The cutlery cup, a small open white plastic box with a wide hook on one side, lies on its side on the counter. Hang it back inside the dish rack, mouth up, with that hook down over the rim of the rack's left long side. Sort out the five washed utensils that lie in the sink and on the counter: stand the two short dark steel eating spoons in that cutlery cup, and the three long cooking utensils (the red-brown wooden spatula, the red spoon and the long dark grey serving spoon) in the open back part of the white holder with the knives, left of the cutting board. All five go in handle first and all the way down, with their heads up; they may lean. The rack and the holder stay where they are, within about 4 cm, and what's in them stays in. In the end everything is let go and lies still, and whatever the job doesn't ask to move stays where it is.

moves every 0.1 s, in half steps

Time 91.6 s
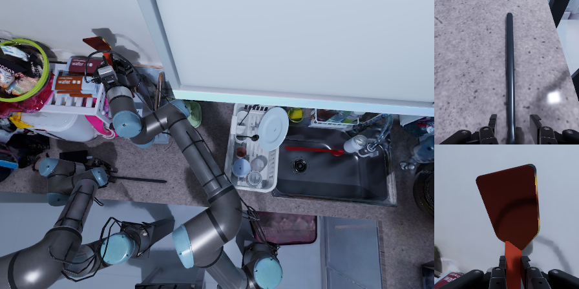C577 R406691377462524589593506537021 L373811283550587495491500400044

R489518507
R496506502
hold
R504494498
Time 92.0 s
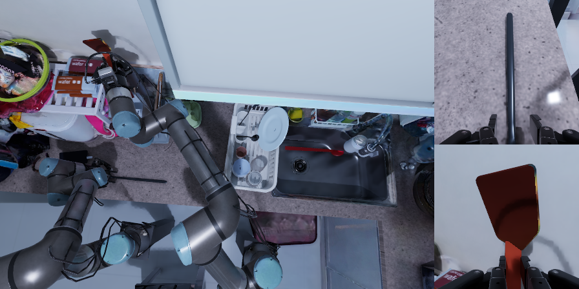C577 R404693378462524589593506537021 L373811283550587495491500400044

R504492498
R504492498
R504504498
R504518498
R502532500
R502542500
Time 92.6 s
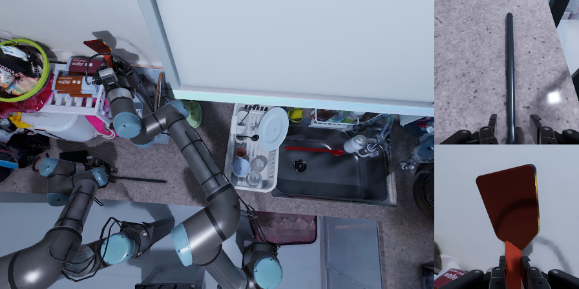C577 R405694377462524589593506537021 L373811283550587495491500400044

R502546502
R502550502
R500540502
R500544502
